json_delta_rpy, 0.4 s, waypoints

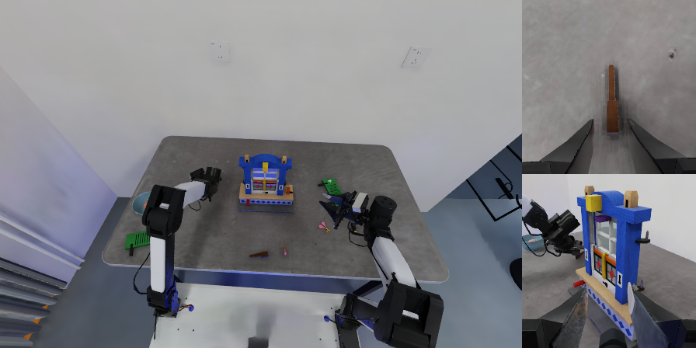R 325 -214 244, 54 83 -14, 83 -55 -3, 32. L 505 305 33, 55 45 -71, 63 -78 -1, 27. Camera -105 -5 890, 64 3 -77, 5 -100 1

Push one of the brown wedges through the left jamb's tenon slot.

{"right": {"position": {"x": 0.2, "y": -0.1, "z": 0.1}}, "left": {"position": {"x": 16.0, "y": 9.7, "z": -17.6}, "rotation": {"roll": -0.2, "pitch": 0.0, "yaw": -0.9}, "grip": 0.31}}
